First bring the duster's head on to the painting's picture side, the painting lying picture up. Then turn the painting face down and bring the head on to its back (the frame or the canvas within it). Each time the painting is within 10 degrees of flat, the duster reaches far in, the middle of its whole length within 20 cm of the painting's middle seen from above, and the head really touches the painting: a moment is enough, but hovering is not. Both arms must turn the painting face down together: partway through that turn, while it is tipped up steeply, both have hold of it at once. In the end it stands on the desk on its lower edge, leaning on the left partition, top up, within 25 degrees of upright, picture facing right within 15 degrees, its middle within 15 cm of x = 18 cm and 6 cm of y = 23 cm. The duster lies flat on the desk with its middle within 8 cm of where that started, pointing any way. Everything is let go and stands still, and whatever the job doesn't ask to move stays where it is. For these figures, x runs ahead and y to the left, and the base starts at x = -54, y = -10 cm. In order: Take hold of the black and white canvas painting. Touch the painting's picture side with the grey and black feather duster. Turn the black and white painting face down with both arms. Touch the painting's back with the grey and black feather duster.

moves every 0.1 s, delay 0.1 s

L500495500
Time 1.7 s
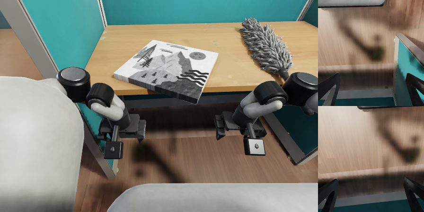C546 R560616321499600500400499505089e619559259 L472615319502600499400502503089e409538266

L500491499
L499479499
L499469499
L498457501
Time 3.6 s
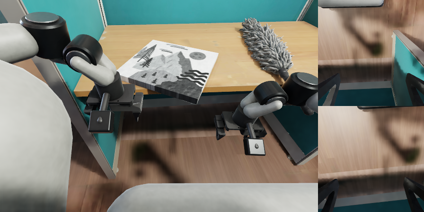C546 R560616321499600500400499505089e619558259 L472586319503600499400503503089e411519262

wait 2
R500493500e500493500 L500493500e500493500
R500486500e500486500 L500486500e500486500
R500481501e499481500 L500481502e499482501
R500480501e498481499 L501481503e497481503
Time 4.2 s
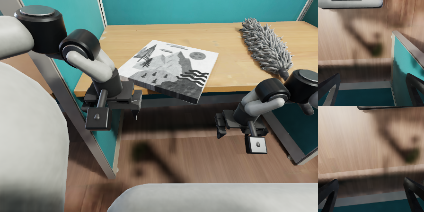C546 R560613321499600499400499505089e619556259 L472583319502600499400502502089e412516261

R499481500e497480498 L501482502e495480505
R499486499e496485497 L501487500e495484505
R499484500e497484498 L500486500e495483504
R499483499e497483498 L500485500e496481504
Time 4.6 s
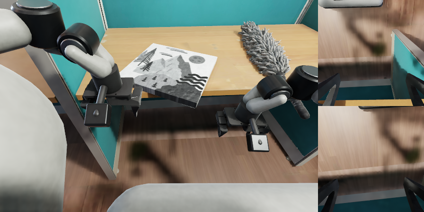C546 R561611320499600500400499504089e621554260 L473581317503600499400503501089e414515258

R498487499e496487498 L500488501e495485505
R499484500e496484497 L500486501e495482505
R499483500e496482498 L500484501e495480505
R499486499e496485498 L500488501e495484505
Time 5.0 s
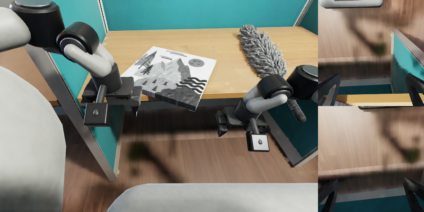C547 R561608321499600500400499503089e622552262 L473579317502600499400502501089e415513258

R499484500e497484498 L501486501e496483504
R500484500e497483498 L500485500e496482503
R500481500e497480498 L500481502e495478504
R500485500e497484498 L501485502e495483505
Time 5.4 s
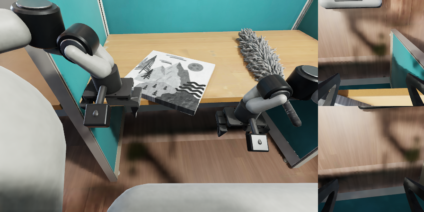C546 R561611323499600500400499503089e622555263 L473581319502600500400502501089e415515260

R500485500e497483498 L501487499e496483504
R500484500e497483498 L501485500e496481504
R500481500e497480498 L501481501e495478504
R499485499e496484497 L500486502e495483505
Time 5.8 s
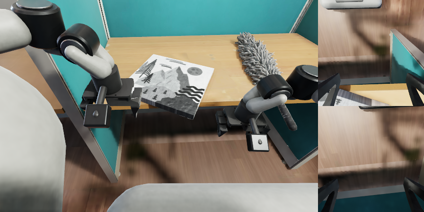C546 R562608324499600500400499503089e623552264 L474578322502600500400502501089e416513262

R499484499e497483498 L500486500e495483504
R500483500e497483498 L500486500e495482504
R499487501e496487498 L501489501e495485505
R499484500e496484498 L501486502e495482505
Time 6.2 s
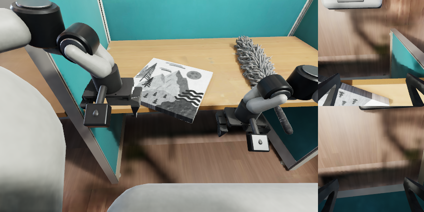C546 R559614321499600500400499504089e619557261 L471584318503600499400503502089e412518260

R500482500e496482497 L500484501e495480505
R500486500e496485498 L500487501e495484504
R500484501e497484498 L501486500e496483504
R500483500e497482498 L501485500e496481503
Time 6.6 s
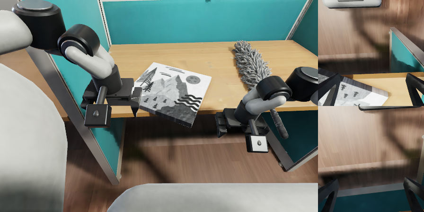C546 R561608322498600500400498505089e621550261 L473578320502600499400502503089e414511262

R500481501e497480498 L501481501e495478504
R500485500e496484498 L501486501e495483504
R500484500e497483498 L501487500e495483504
R499484499e497483498 L500485501e496482504
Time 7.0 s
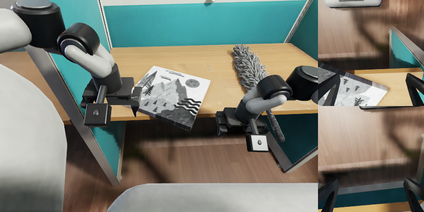C546 R562610323499600500400499503089e623553263 L474580320502600500400502502089e415514261

R500481500e496480498 L501480502e495478504
R499485500e496484498 L501485502e495482505
R500484500e497484498 L501487499e495483504
R499483500e497483498 L501485500e495482504
